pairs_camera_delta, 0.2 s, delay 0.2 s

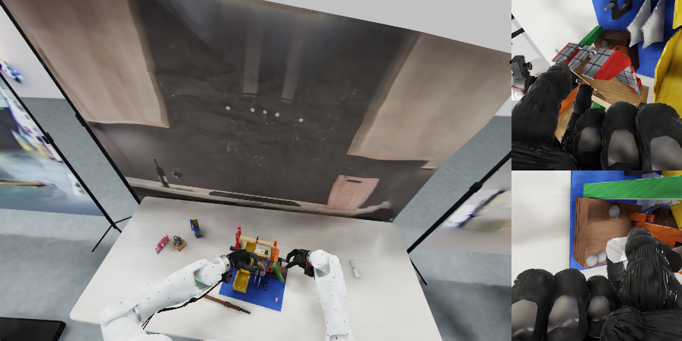R 153 465 1187, -90 41 16, -19 -4 -98, 16, tips -1 -126 181, -7 -161 180, -4 -125 121, 9 -127 111, 20 -126 101. L 0 439 1092, 89 46 0, 21 -40 89, 17, tips 6 126 183, 0 162 182, 1 125 124, 13 124 111, 23 124 101. Camera 1274, 1 -71 -71

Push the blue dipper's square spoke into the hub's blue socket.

R: rotation rx=+0.0 ry=+0.1 rz=-0.1 grip=-16 thumb thumb_x=-1 thumb_y=+0 thumb_z=+0 index index_x=+0 index_y=-1 index_z=+0 little little_x=+0 little_y=+0 little_z=+0 | L: position x=-10 y=-5 z=+0 grip=+5 middle middle_x=+0 middle_y=+0 middle_z=+0 little little_x=+0 little_y=+0 little_z=+0
